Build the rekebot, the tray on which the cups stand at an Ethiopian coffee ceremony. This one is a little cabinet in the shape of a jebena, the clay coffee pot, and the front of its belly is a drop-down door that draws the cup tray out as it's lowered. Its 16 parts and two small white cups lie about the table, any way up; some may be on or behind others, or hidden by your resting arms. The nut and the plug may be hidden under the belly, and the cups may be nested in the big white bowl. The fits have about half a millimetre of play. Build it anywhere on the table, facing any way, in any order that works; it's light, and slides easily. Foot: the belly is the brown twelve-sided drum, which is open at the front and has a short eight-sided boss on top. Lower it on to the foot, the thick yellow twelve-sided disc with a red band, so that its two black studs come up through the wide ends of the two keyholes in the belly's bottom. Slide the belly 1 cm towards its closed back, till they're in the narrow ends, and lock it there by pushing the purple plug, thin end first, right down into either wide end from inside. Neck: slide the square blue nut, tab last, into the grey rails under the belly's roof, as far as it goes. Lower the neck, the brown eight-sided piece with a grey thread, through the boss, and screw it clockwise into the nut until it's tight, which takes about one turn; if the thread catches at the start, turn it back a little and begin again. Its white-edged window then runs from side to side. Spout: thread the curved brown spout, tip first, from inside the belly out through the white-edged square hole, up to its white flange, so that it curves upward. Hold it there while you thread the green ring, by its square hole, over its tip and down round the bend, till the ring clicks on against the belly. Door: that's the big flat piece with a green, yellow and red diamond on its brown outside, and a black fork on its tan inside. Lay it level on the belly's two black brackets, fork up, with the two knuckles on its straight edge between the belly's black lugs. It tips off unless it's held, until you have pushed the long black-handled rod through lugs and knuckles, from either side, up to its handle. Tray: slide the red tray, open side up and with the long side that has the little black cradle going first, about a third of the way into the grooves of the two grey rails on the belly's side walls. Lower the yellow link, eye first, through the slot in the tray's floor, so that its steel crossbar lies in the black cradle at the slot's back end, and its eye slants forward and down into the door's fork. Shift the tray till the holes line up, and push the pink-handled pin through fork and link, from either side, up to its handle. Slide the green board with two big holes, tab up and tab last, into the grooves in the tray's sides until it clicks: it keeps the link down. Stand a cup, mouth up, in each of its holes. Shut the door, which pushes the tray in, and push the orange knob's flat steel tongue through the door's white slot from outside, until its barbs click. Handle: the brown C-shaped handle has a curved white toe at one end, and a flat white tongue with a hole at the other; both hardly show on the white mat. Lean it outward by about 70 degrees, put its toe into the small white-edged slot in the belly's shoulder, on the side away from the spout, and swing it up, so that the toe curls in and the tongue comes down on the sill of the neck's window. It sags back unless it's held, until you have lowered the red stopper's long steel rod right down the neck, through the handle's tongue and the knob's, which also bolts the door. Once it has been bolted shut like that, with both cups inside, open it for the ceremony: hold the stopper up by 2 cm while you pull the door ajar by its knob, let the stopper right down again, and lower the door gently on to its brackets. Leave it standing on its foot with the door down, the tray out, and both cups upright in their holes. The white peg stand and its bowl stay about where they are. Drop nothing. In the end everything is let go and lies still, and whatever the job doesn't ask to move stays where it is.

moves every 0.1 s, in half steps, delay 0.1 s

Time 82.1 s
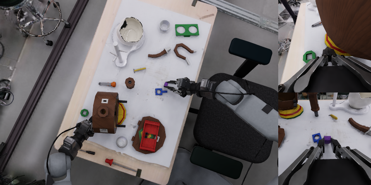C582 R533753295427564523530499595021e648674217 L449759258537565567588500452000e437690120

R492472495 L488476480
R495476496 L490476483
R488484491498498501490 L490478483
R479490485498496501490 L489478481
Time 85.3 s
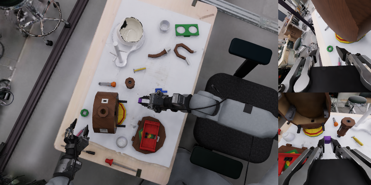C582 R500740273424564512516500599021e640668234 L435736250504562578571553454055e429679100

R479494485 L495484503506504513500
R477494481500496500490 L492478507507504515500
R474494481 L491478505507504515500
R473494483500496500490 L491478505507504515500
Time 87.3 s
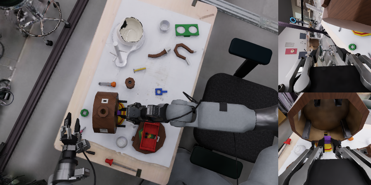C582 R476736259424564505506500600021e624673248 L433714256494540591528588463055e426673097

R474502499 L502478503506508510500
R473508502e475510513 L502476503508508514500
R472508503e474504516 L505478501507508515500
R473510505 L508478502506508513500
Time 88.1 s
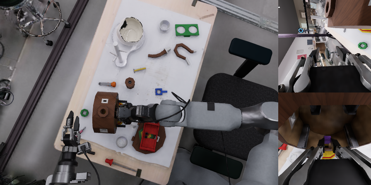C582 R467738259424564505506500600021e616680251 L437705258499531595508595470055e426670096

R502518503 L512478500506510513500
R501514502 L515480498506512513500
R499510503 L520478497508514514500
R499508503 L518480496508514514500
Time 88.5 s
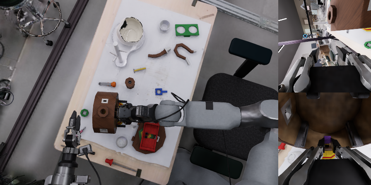C582 R467741259424565505506500600021e616678252 L441701258505526597496597475055e425669096

R499508503e498486508 L514484496505512511500
R500506500e497482511 L515486493505512511500
R502504503 L519484493507516515500e500500493
L520488490506516513500e500500493
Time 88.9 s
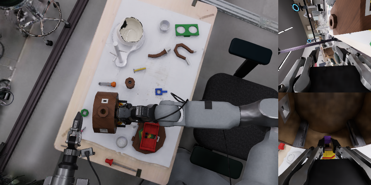C582 R467742259424565505506500600021e615677253 L446697257514522597484597480055e425667095

L510488494505510509500
L511492491505514509500
Re498484508 L518492487505518511500
Re498482508 L513496483504518514500
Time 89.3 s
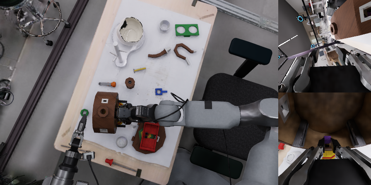C582 R467742259424564505506500600021e615677253 L451695255524519595475596487055e425667094

L507496489503512510500
L503502486502512508500
L511506479501518509500
L508508479502520511500
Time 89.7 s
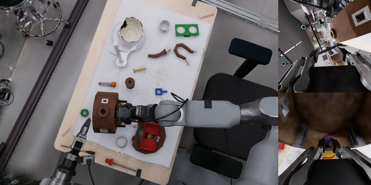C582 R467742259424565505506500600021e615675254 L455695251535519591466594493055e424665093

L502504487502512508500
L496508486500510504500
Re498486508 L500510481499514505500
Re498484508 L494512483499512505500
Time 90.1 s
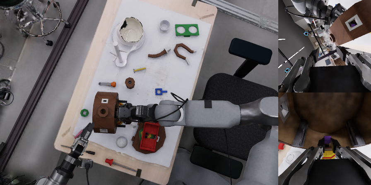C582 R467742259424565505506500600021e615674255 L456696248543520588462592498055e424664093

L495508484500510504500
L496510486500510504500
L495508489500508504500
L493506492499506503500e494476506
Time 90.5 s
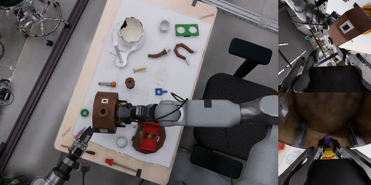C582 R467742259424565505506500600021e614673256 L456698244550521584458591501055e424663094

L495506491498506501500e492472507
L492508491498504504500
L492510491498504504500
L495506491499506503500
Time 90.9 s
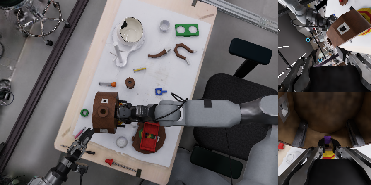C582 R467742259424565505506500600021e614673256 L456699242553523582457590502055e423659095

Re499488505 L491506494e495476508
Re497486507 L494506494498504501500e495470510
L493508492
L493506492499504503500
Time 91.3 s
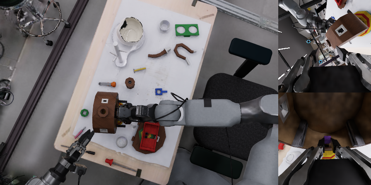C582 R467742259424565505506500600021e614671256 L456701241556524580457590504055e422656096

L495506491499504503500
L492506495498504501500e496474512
L496504493498504501500e495468515
L491508494498504504500
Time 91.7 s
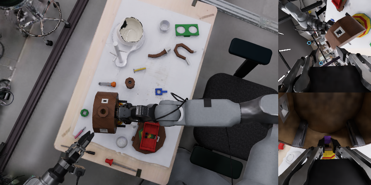C582 R467742259424565505506500600021e614671256 L455702239558525577456590505055e422654097

L491506494
L493504497
Le499486505
Le499486505
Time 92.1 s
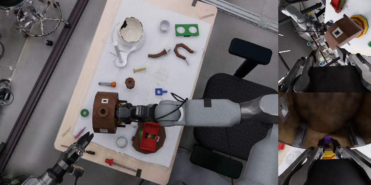C582 R467742259424565505506500600021e614671256 L455703238559526576455589505055e421651098

hold
hold
hold
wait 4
R500504500
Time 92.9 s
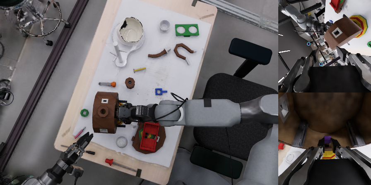C582 R467742259424565505506500600021e614671256 L454703238559526576455589505055e421650098

R500508500499500503490
R500510500
R502512496
R500510496
R500510496
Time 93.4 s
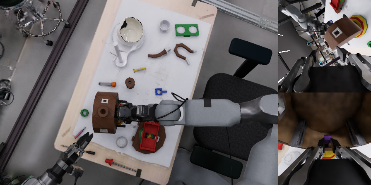C582 R467744260423564505506500600021e614671256 L454703238559526576455589505055e421650098

R501512497
R501510497
R500512496
R500512496
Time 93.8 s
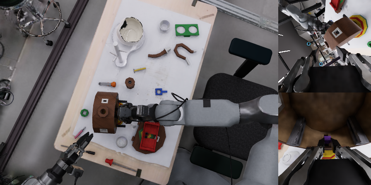C582 R467745260423563505506499600021e614672256 L454703238559526576455589505055e421650098

R500516496
R502516496
R504516495
R507516496
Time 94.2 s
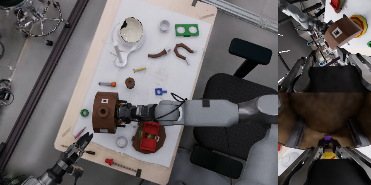C582 R466745260422562505506499600021e613673256 L454703238559526576455589505055e421650098

R507516496
R507516496
R507516496
R507516496
R507516496
R507516496
R507516496
R507516496
R507516496
R507516496
R507516496
R508506493
R508494493
R508492493
R502492496
R502494499
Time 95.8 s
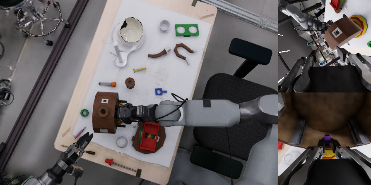C582 R467745259423564505506500600022e614672256 L454703238559526576455589505055e421650098

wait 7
R499502498
R501504497
R502506499
R500508500
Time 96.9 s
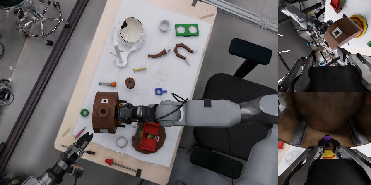C582 R467744259423564505506500600022e614671256 L454703238559526576455589505055e421650098

R499508498
R499508498
R500508500
R500510500
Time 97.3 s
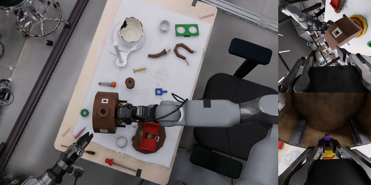C582 R467745259423564505506500600022e614672256 L454703238559526576455589505055e421650098

R500508500
R500506500
R500506500
R502504499
R502504499
R502504499
R502504499
R502504499
R502504499
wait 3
R501506497
R499508498
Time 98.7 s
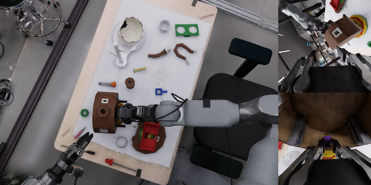C582 R467746259423563505506500600022e614672256 L454703238559526576455589505055e421650098

R500512500
R500510500
R500504500
hold
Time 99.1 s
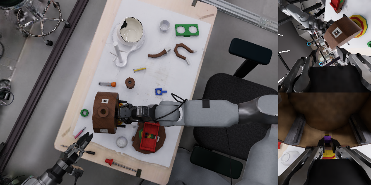C582 R467747259423563505506500600022e613673256 L454703238559526576455589505055e421650098

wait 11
R500504500499500498514
R500502500499500498513
R502502499500500500510
R498496501
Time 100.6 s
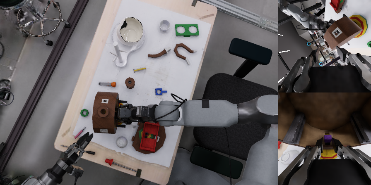C582 R467748259423564504506500600031e613673256 L454703238559526576455589505055e421650098

R499496503
R499496503
R499496503
R499496503
R499496503
R499496503
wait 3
R507490500
R518482499
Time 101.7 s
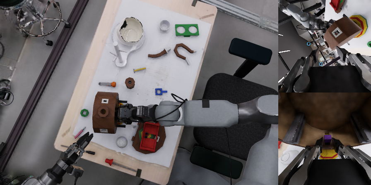C582 R468748259423564504506500600032e614672256 L454703238559526576455589505055e421650098

R522480498
R521480496
R518482496
R516482495
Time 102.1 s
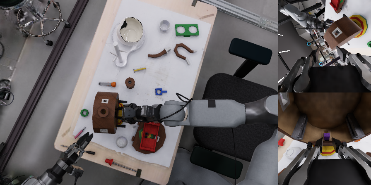C582 R472744259423564505506500600032e617667256 L454703238559526576455589505055e421650098

R518480496
R521480496
R521480496
R519482493
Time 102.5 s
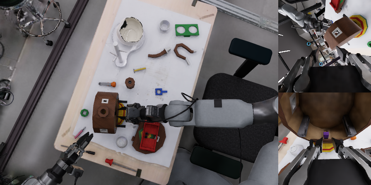C582 R476740259423564505506500600032e621661255 L454703238559526576455589505055e421650098

R517482494500498500495
R520482495500498500495
R521480496
R520480495
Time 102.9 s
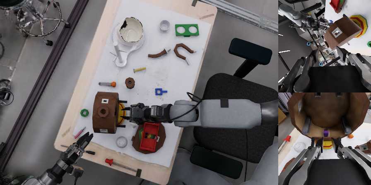C582 R481737259423564505506499600029e623654255 L454703238559526576455589505055e421650098

R517482494
R509490495
R502496496
R500498496
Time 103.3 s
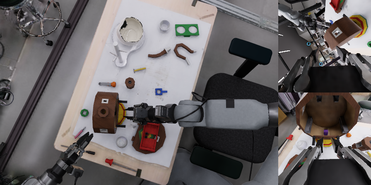C582 R484734259423564505506499600029e625648254 L454703238559526576455589505055e421650098

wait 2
R507508508e502496499
R533530531495500499500e505482497
R577560568495500496500e510464494
R622576601499500494500e516450488
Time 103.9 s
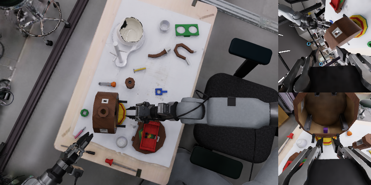C582 R488737261423563502504502600029e626646253 L454703238559526576455589505055e421650098

R664582611501500490500e518444484
R693572610504498488500e520444479
R699554592504496488500e519450477
R677536568504496488500e516460481
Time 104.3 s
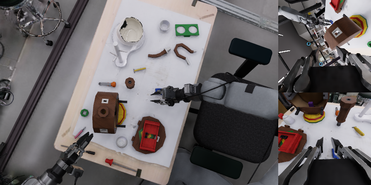C582 R520751280426567499500502600029e630635250 L454703238559526576455589505055e421650098

R618520540504496491500e509476488
R551510518e504490495
R509502506
hold
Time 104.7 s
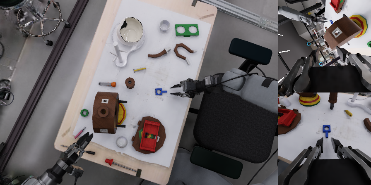C582 R540754287429570499498500600029e631630248 L454703238559526576455589505055e421650098

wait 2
R493506500
R488510500
R488510500
R489508502
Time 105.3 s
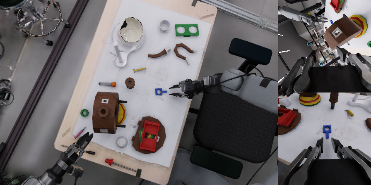C582 R539755287429570498498500600029e631631248 L454703238559526576455589505055e421650098

R489508502
R490506503
R492506502
R495504503
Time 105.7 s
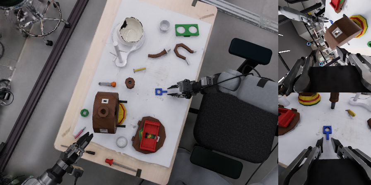C582 R537757287429570498498500600029e631633249 L454703238559526576455589505055e421650098

R494506501
R495506503
R494506501
R492506502
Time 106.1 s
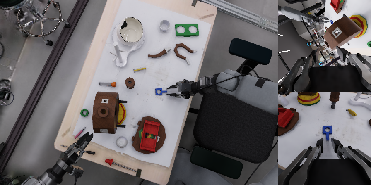C582 R536758286429570498498500600029e630634250 L454703238559526576455589505055e421650098

R492508502
R492508502
R495506503
R492506502
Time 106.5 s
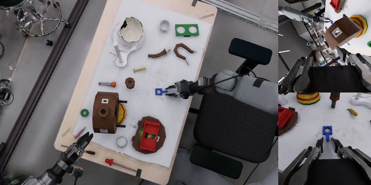C582 R534759286429570498498500600029e630636250 L454703238559526576455589505055e421650098

R495506503
R497502502502502499471
R499500503502502499471
R499500498500500500483
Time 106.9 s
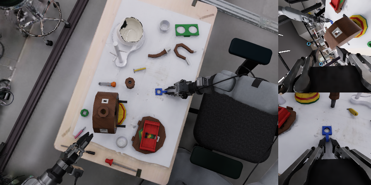C582 R533760287429571499498499600013e630637250 L454703238559526576455589505055e421650098

R500500500500500500492
R500500500500500500492
R500500500500500500492
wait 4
R500488500
R497476499
R496468500
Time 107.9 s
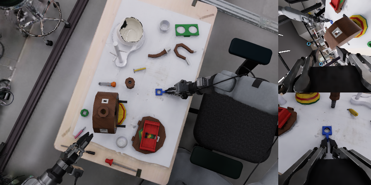C582 R534759287429571499498499600009e630636250 L454703238559526576455589505055e421650098

R495468496
R496476498
R489480493
R484480489
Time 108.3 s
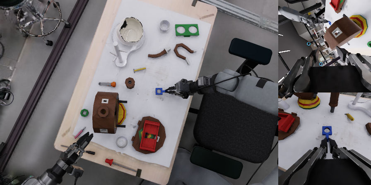C582 R533754286429571499498499600009e631632248 L454703238559526576455589505055e421650098

R480478486
R478478487
R482482490500502500492
R482482490
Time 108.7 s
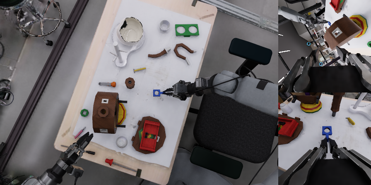C582 R529750284430571499499499600009e632630247 L454703238559526576455589505055e421650098

R482482485
R479480485
R480480486
R482482490
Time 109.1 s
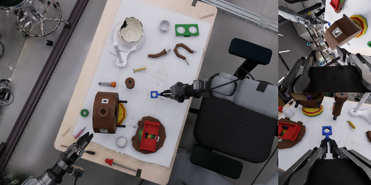C582 R526747281430571500499499600009e633629246 L454703238559526576455589505055e421650098

R482482490498502501491
R481480488
R480480486
R478478487
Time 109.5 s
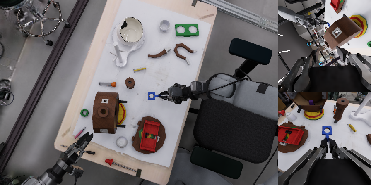C582 R523743279430571500500500600009e633628246 L454703238559526576455589505055e421650098

R484482489
R482482490501502502491
R481482488
R479480485
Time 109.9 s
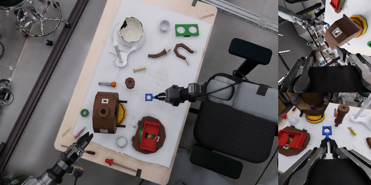C582 R519740277429571501501500600009e634627245 L454703238559526576455589505055e421650098

R480480486
R484482489
R484482489
R481482488
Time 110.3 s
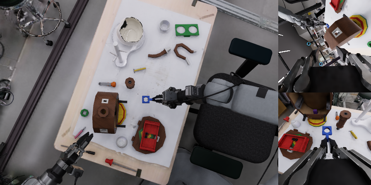C582 R516737274429571501501500600009e634627245 L454703238559526576455589505055e421650098

R480480486500502500491
R480478486
R484482489
R484482489
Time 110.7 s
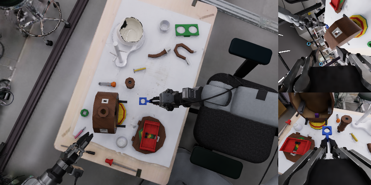C582 R512733272429571501502500600009e634627244 L454703238559526576455589505055e421650098

R481482488
R480478486501502502491
R479478485
R484484486
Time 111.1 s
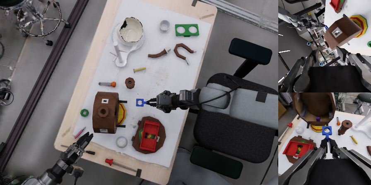C582 R509730270429571502503500600009e635627244 L454703238559526576455589505055e421650098

R482484490
R481482488
R478478483
R478480483
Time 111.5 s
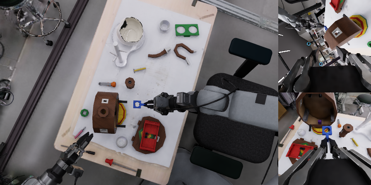C582 R505726267429571502503500600009e635627244 L454703238559526576455589505055e421650098

R481484488498502501491
R481482488
R480480486
R478480483
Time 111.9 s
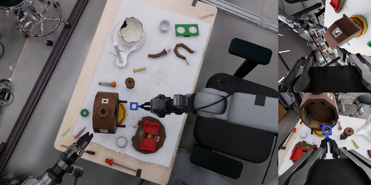C582 R502723265429571503504500600009e635628244 L454703238559526576455589505055e421650098

R479480485
R483484487
R483482487
R482482485501502502491
